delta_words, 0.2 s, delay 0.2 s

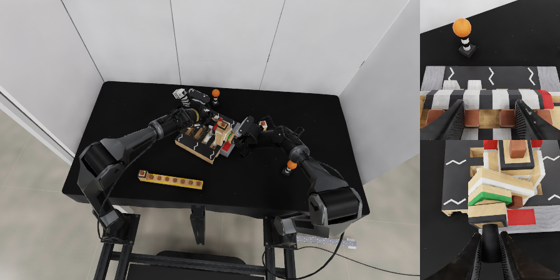R 125 786 443, -54 77 35, 54 0 84, 17. L -3 755 552, 37 70 61, 86 -1 -51, 45. Camera 922, 2 87 50, 100 -2 0

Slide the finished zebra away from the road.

R right 4 up 6 away 3 tipaway 0 close 17 L right 1 near 1 tipaway 0 close 45
